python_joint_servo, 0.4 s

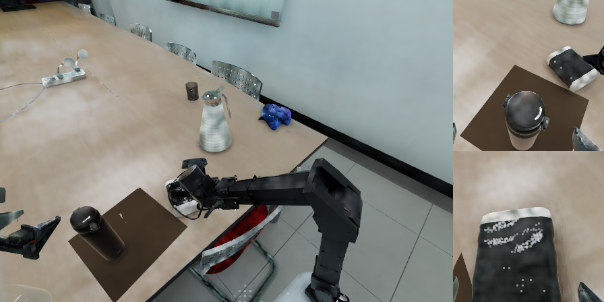R joints 23 101 64 -4 24 35, 465 -182 109, 78 -10 -62, -30 -93 -23, 87. L joints -4 98 103 -44 36 26, 448 166 311, 57 -65 -51, -75 -67 2, 86. Camera 43 -5 696, 57 -45 -69, -62 -78 0
right.servo_j([0.400, 1.768, 1.119, -0.064, 0.414, 0.613])
right.gripper.move(0.087)
left.servo_j([-0.078, 1.717, 1.804, -0.771, 0.636, 0.451])
left.gripper.move(0.086)

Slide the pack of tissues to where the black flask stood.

right.servo_j([0.401, 1.755, 1.132, -0.012, 0.408, 0.636])
left.gripper.move(0.087)
